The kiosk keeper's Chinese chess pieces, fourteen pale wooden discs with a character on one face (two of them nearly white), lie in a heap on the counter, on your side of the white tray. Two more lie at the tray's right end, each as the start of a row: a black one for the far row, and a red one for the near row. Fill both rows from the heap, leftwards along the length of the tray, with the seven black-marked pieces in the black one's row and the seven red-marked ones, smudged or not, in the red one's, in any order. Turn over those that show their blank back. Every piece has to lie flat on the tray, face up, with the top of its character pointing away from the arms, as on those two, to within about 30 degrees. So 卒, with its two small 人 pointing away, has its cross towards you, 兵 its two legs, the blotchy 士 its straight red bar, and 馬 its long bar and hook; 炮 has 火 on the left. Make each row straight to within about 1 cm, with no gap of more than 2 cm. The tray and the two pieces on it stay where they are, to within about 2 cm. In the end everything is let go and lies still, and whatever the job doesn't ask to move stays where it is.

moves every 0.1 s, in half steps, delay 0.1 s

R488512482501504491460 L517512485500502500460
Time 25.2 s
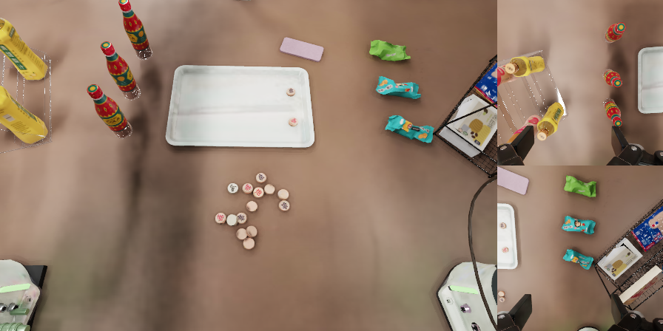C566 R618567372500599489600500502088e632508261 L395568388497600495600503491087e374510274

R477522463502510482460 L534524467500502500460
R468534444503514473460 L551534453501504498460
R461538433507514468466 L565538440503504499466
R461540425510514471475 L567536432504502498475
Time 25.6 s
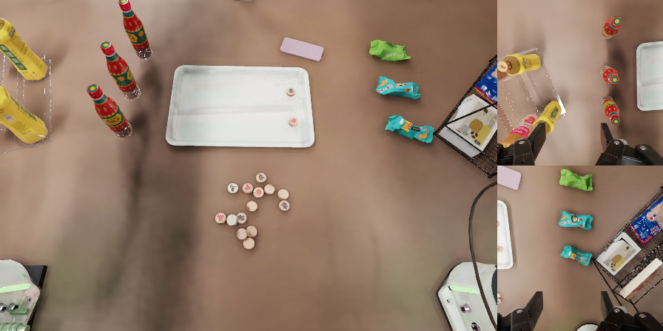C566 R614571368507599488600493499063e631507259 L399572385496600494599503488061e374509272

R465540423511514473484 L566536427504502498485
R472540423511512476493 L564536427504500498495
R474542424512512479500 L561538428506500499500
R474542427512510482500 L562538429507500497500
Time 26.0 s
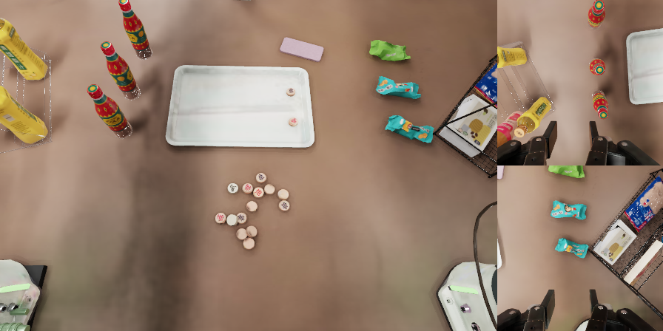C566 R607577357519598489598480493042e630507251 L408578376496600494599503486041e375508266

R474544427513508485500 L562540429505500496500
R474544427512506489500 L562540429505500496500
R476544428513504492500 L561540430504500498500
R476544428511502495500 L561538430504502498500
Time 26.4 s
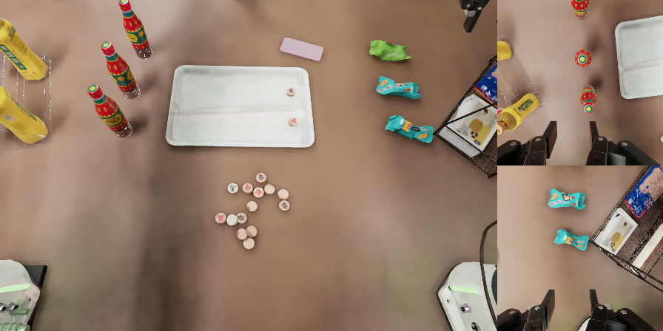C566 R601584347525596490596474490042e630507243 L418584367497600495599503484041e376507259

R474544427510500499500 L563538432
R471544425509500504500 L562538433505500496500
R467546424509500508500 L562538433505500496500
R465546423508498513500 L560538432507500497500
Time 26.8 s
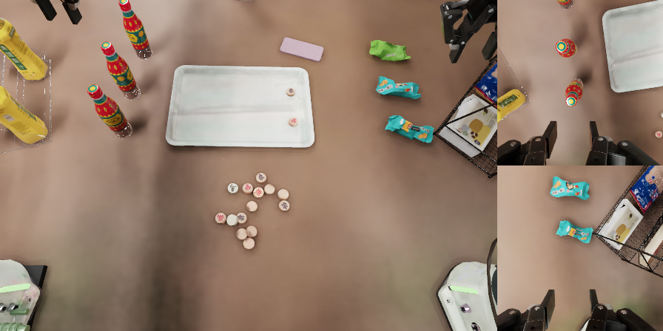C566 R596592336526596493596474491042e631508234 L429591357497600495598502481041e376507254

R465548423508496517500 L560538432507502497500
R466548422508494520500 L560538432
R468548423509492523500 L561538435
R469548424508488527500 L561538435504500498500
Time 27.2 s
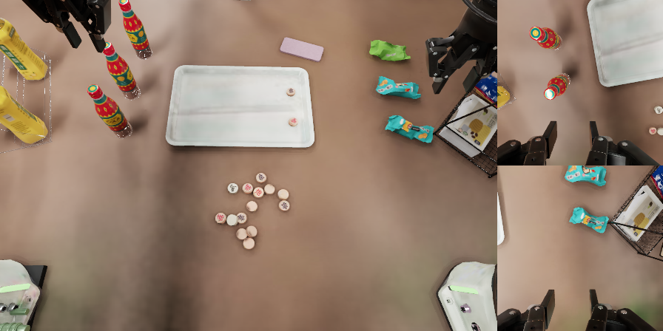C566 R590599327520598495598480493042e634509226 L437597349497600496598502479041e377507251

R469548424507486529500 L561538435
R475542433507486529500 L561538435504502498500
R481536442507486529500 L561536438
R490520462507490522500 L561536438503500495500
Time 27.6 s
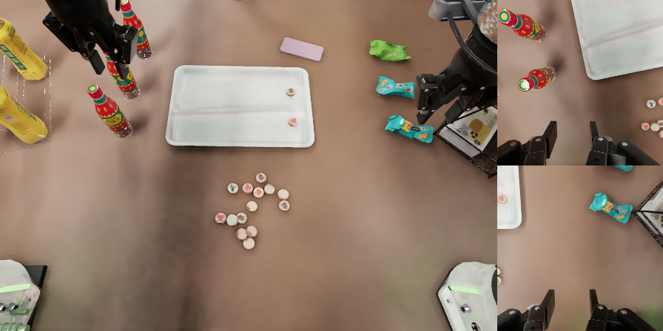C566 R585607315507600497600493499042e640513216 L447604339496600496597503477041e378507249

R496510478504494515500 L561536438503500495500
R497500491503496509500 L561538438
R497498498503498507500 L563540439504502498500
R496498499503498507500 L566540438
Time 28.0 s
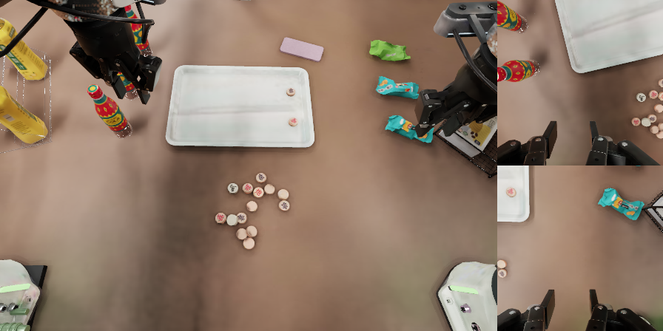C566 R585608313504600499600496501042e643515211 L456610330497600497597502475041e379507248

R494500501503498507500 L567542439502502497500
R497500498 L569544440
L569546440501500496500
L569546440
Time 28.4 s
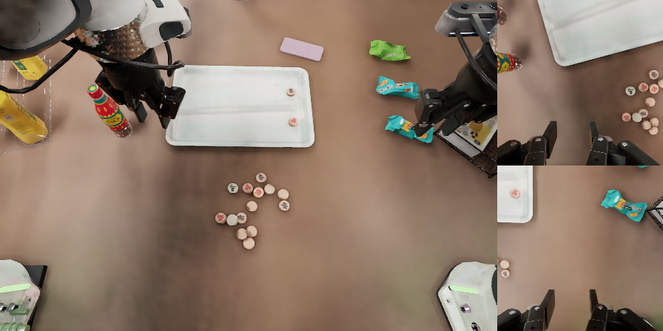C566 R584608313501600500600499502042e644516211 L464615322497600499596502473041e380507248

L569546440501502496500
L571546442
L570546443
L568546445501502498500
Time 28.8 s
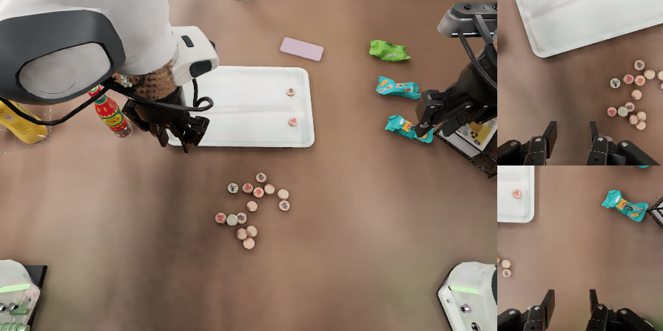C566 R584608312501600501600499502042e645516210 L474622312499600498596500471041e383507252

L568546445
L570546446503504499500
L575544447
L577542446501504498500
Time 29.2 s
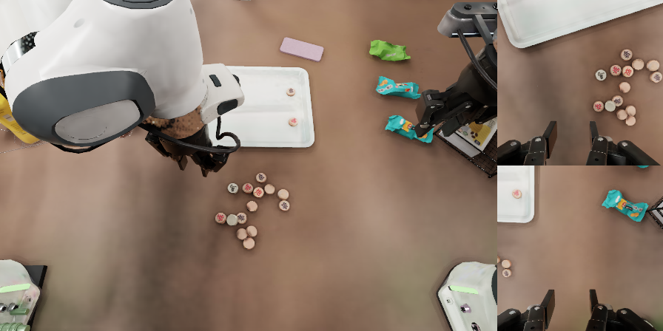C566 R584608312501600501600499502042e645516210 L482629303499600499595501469041e387508257

L580542445
L580542445499502497500
L579542447
L563532460
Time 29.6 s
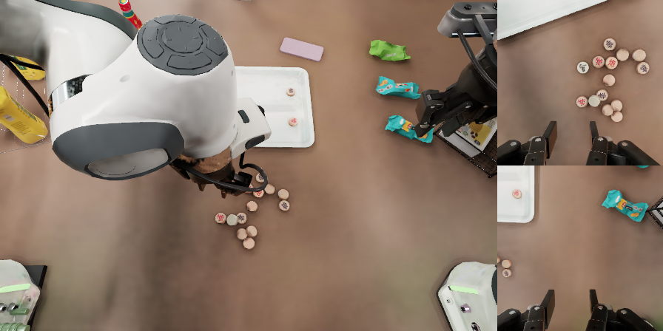C566 R584608312501600501600499502042e645516210 L491635295499600500594501467041e392510263

L557528466499502497500
L552522473
L549520473
L547518474
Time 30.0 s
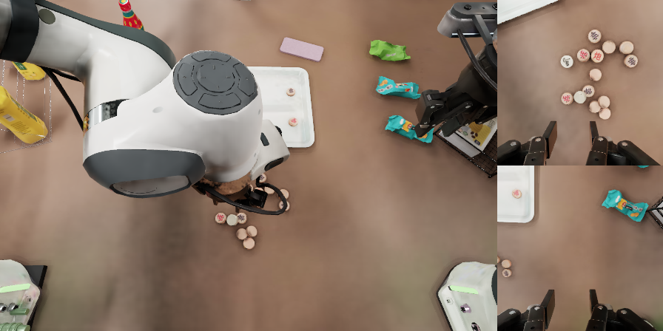C566 R584608312501600501600499502042e645516210 L496639290499600500594501466041e396512268

L537512481
L533510486
L531508490
L531508490
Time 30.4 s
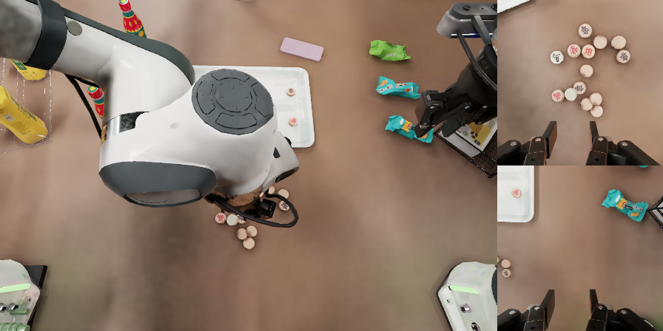C566 R584608312501600500600499502042e645516210 L499641287499600499594501466041e398514271

L529508488502500497500
L529510488
L528510490
L524506492
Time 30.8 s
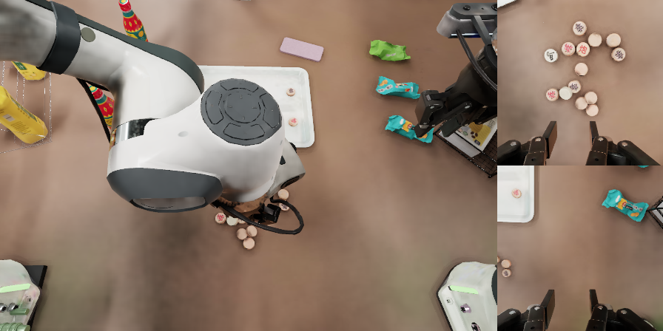C566 R584608312501600500600499502042e645516210 L501642285499600499594500465041e400515272

L521504497
L519502501
L517500504
L517500504
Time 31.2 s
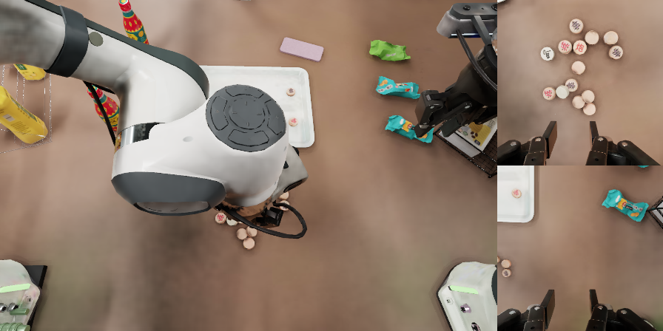C566 R584608312501600500600499502042e645516210 L502643284499600499594500465041e401516273

L513500502
L509502501
L504502501
hold
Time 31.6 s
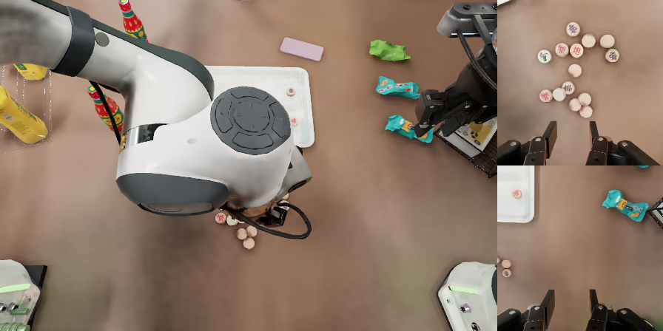C566 R584608312501600501600499502042e645516210 L504643285500600500594500466041e402516273

hold
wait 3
L503518514500496500500
L507538529500490500500
L511560541500486500500
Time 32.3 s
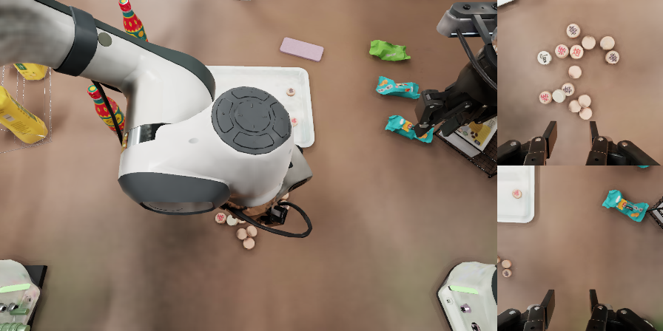C566 R584608312501600500600499502042e644516210 L504644286500600501594500467041e402517274

L515576546497482501500
L519582547497482501500
L521578543497482501500
L520558531497486501500
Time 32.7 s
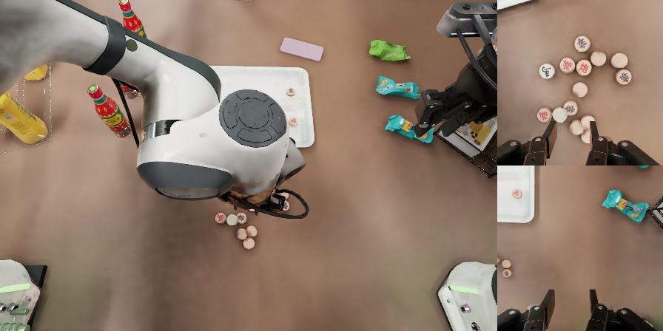C566 R584608312501600500600499502042e644516210 L505654294500600501597500475041e407521280

L518548524497488501500
L517540518498488499500
L515534517500490500500
L512532515500492500500
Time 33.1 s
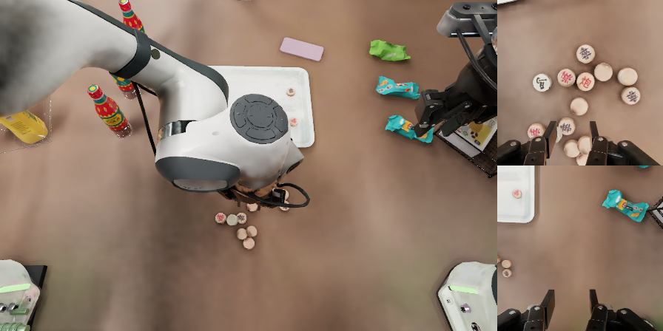C566 R584608312501600500600499502042e644516210 L507663298499600500598501482041e412527285

L511522512501494498500
L509518508
L507516504501496498500
L505516503
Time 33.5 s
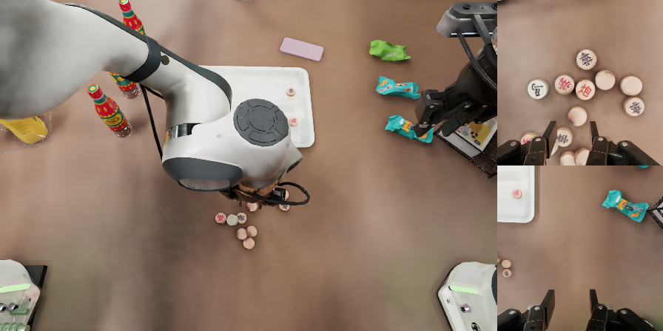C566 R584608312501600500600499502042e644516210 L507667299500600500599501484041e414529287

L506516502
L506516502498496499500
L505514503
L505508503
